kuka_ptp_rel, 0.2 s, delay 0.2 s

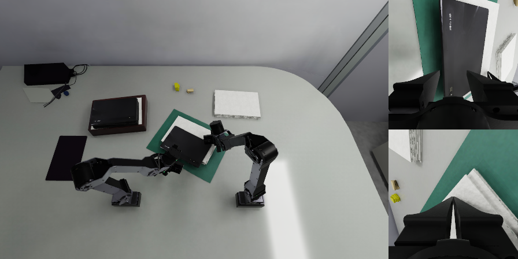R joints 29 103 37 15 11 -76, 351 -135 43, 63 13 -76, -75 -15 -65, 0. L joints -59 81 25 4 -20 67, 205 56 75, 58 -34 -74, 64 -37 68, 50. Camera -198 -16 1028, 50 -1 -86, 0 -100 1

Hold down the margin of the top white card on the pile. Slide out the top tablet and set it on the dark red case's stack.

R: GRIP(0.3)
L: PTP_REL {A1 0.04, A2 0.05, A3 -0.06, A4 0.08, A5 0.01, A6 0.01}
L: GRIP(49.8)
